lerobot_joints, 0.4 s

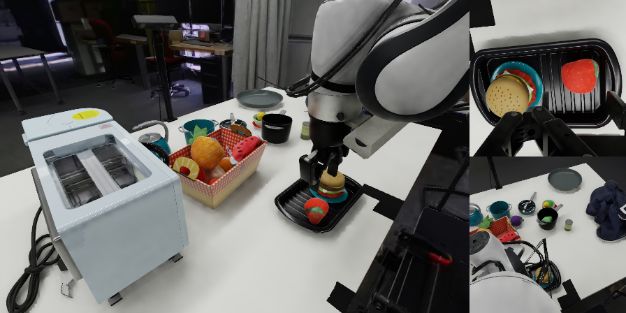R joints -16 -10 21 -156 -9 145 21, 390 7 120, -3 -15 -99, 16 98 -16, 63. Camera 246 444 444, 58 -62 -53, -73 -68 0
{"j1.pos": -15.9, "j2.pos": -9.8, "j3.pos": 21.0, "j4.pos": -155.8, "j5.pos": -9.0, "j6.pos": 144.6, "j7.pos": 20.9, "grip.pos": 72}

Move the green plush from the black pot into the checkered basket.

{"j1.pos": -19.4, "j2.pos": -3.8, "j3.pos": 15.5, "j4.pos": -143.3, "j5.pos": -7.8, "j6.pos": 138.5, "j7.pos": 17.0, "grip.pos": 72}
